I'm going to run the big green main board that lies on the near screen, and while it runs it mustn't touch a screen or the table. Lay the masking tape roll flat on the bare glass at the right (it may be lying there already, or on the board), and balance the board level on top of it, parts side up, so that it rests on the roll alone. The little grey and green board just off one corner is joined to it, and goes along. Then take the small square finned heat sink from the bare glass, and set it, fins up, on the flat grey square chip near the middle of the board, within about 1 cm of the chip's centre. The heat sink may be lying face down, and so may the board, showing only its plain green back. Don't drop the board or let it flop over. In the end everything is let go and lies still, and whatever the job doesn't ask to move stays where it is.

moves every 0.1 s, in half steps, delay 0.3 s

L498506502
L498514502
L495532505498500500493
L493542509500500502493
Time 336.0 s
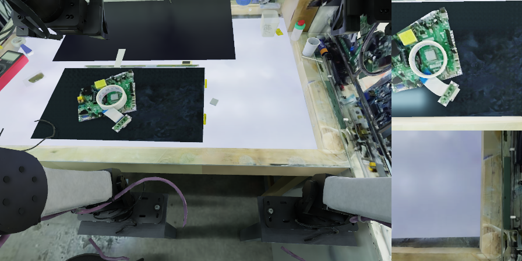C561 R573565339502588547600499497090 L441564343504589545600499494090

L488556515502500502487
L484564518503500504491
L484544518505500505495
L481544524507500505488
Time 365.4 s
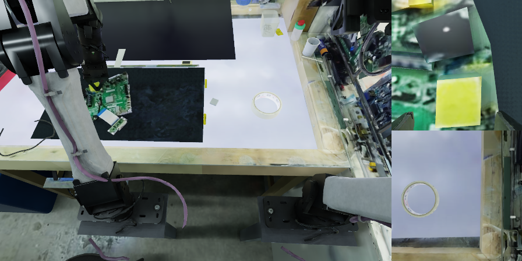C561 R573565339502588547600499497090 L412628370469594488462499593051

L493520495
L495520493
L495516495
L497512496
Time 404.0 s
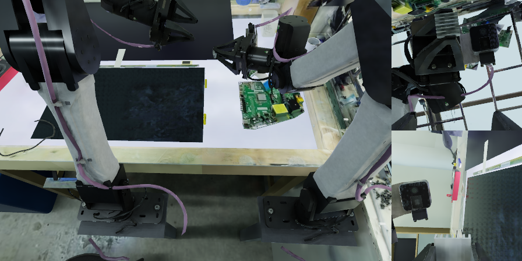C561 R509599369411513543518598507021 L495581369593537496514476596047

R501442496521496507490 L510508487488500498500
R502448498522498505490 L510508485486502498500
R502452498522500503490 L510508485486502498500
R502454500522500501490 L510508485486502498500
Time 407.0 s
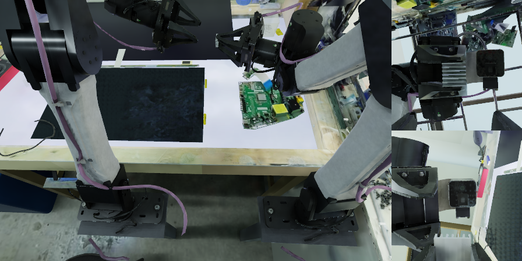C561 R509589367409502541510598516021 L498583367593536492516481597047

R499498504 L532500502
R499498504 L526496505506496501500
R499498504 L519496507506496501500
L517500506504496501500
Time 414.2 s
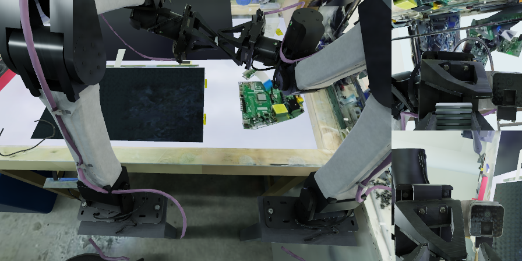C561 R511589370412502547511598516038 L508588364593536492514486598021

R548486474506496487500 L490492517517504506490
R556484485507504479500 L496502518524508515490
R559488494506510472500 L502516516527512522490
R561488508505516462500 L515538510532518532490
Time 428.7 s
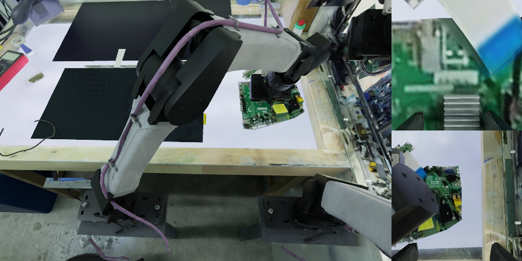C561 R573572335503583556600499495045 L542626353499592540600503496040

L468394486503500492500
L460418483
L458440482
L466460485
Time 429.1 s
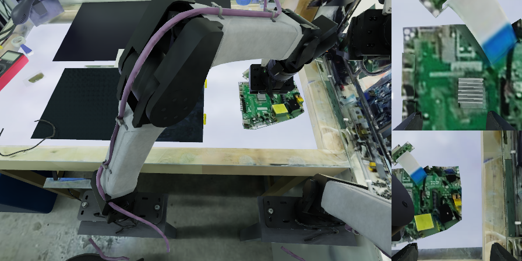C561 R573572335503583556600499495045 L539612351503591542600499496040

L475468491
L486476496
L494482499
L498484502
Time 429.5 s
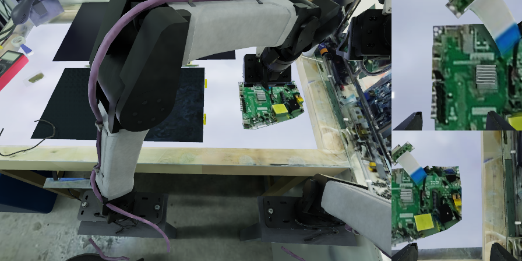C561 R573572335503583556600499495045 L534605348502591541600500496040

L499482504
L499482504
L499482504
L499482504
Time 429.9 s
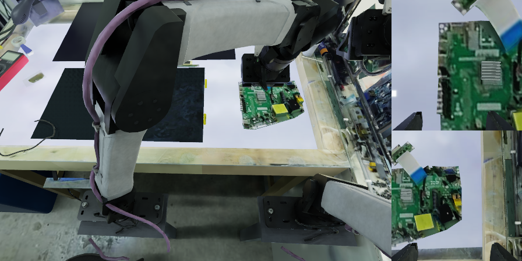C561 R573572335503583556600499495045 L533605348501591541600500496040

L499482504
L499482504
L499482504
L501482504
L501484504
L502488502
L502490502
L502492502
L502492502
L502492502
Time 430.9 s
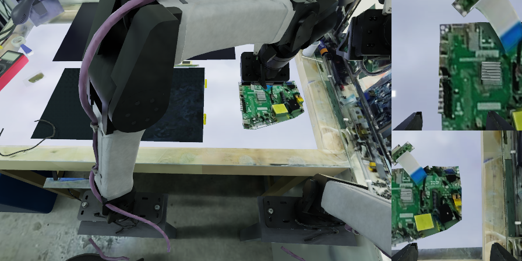C561 R573572335503583556600499495045 L533604348502591541600500496040

L502492502
L502492502
L502492502
L502494502
L504496503
L504498501
L504498501
L504498503
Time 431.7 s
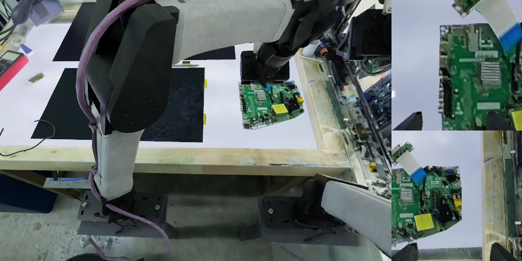C561 R573572335503583556600499495045 L533603348503591541600499496040

L504498503
L504498503
L504498501
L504498501
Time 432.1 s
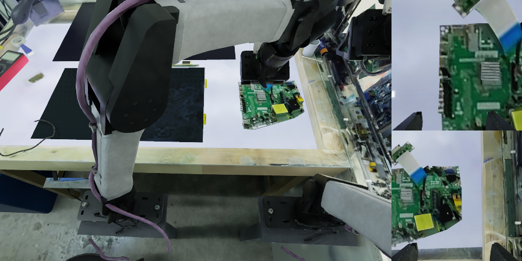C561 R573572335503583556600499495045 L533603348503591541600499496040

L504498503
L504498503
L504498501
L504498501
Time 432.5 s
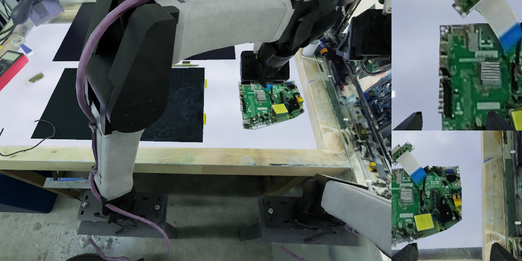C561 R573572335503583556600499495045 L533603348503591541600499496040

L504498501
L504498503
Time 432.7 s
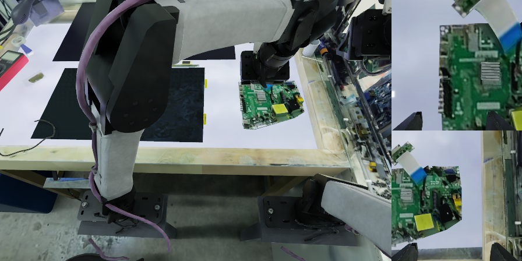C561 R573572335503583556600499495045 L533603348503591541600499496040

done
